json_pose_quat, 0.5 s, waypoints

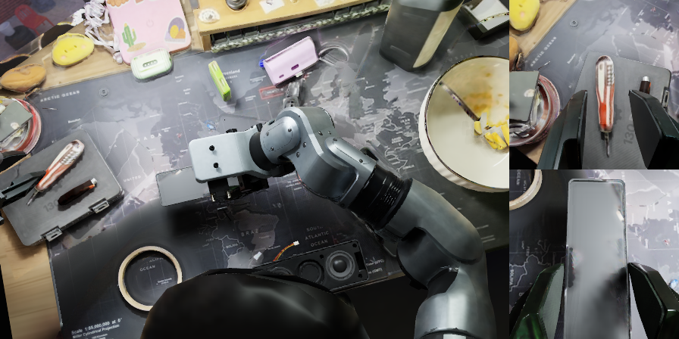R 229 83 66, -23 60 -77, 94 34 -1, 46. L 206 321 98, 58 -42 -69, -58 -81 0, 31. Camera 120 16 727, 19 2 -98, 13 -99 0
{"right": {"position": [0.229, 0.083, 0.066], "rotation": [0.281, -0.540, -0.770, -0.191], "gripper": 0.046}, "left": {"position": [0.206, 0.321, 0.098], "rotation": [0.121, 0.876, -0.281, 0.372], "gripper": 0.031}}

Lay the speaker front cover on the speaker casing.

{"right": {"position": [0.149, -0.022, 0.074], "rotation": [0.283, -0.535, -0.774, -0.187], "gripper": 0.035}, "left": {"position": [0.206, 0.322, 0.097], "gripper": 0.032}}
